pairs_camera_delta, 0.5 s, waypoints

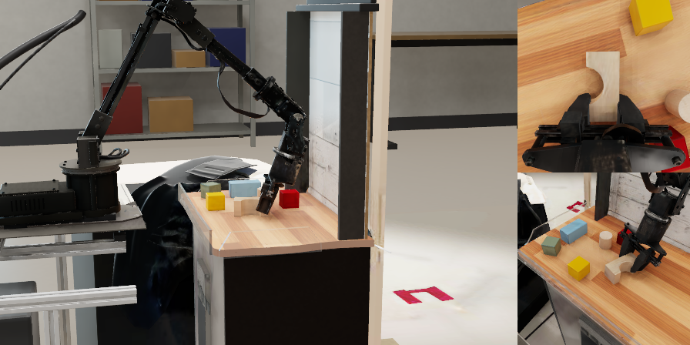R 11 54 1404, -32 92 21, 6 -20 98, 29. Camera 357, -1 -98 -20

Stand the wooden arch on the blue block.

position x=-2 y=-22 z=-8 rotation rx=+0.0 ry=-3.2 rz=-8.2 grip=-29
